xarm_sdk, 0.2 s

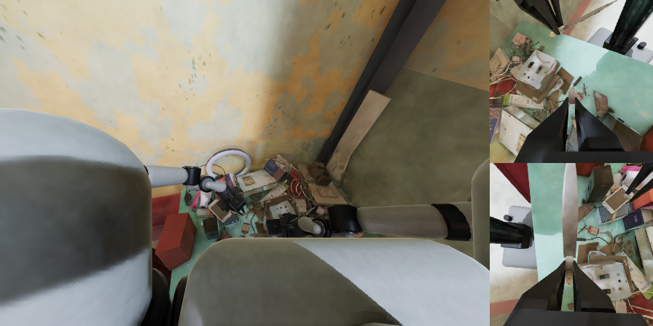R 241 -63 200, 2 47 -88, 100 7 6, 11. L 334 70 203, -34 -56 -76, -68 70 -22, 10. Base. Camera 66 61 762, 70 -1 -72, 0 -100 1
right.set_servo_cartesian([240.6, -62.7, 199.9, 175.9, -27.5, 96.2])
right.set_gripper_position(106)
left.set_servo_cartesian([333.7, 70.4, 202.9, -164.1, -37.9, -146.1])
left.set_gripper_position(95)
base.move(0.0, 0.0, 0.0)

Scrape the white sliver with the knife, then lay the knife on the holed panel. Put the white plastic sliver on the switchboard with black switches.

right.set_servo_cartesian([255.6, -59.7, 204.5, 174.9, -32.6, 93.9])
right.set_gripper_position(0)
left.set_servo_cartesian([311.1, 70.5, 215.5, -164.4, -43.0, -139.6])
left.set_gripper_position(0)
base.move(-0.1, 0.0, 0.0)
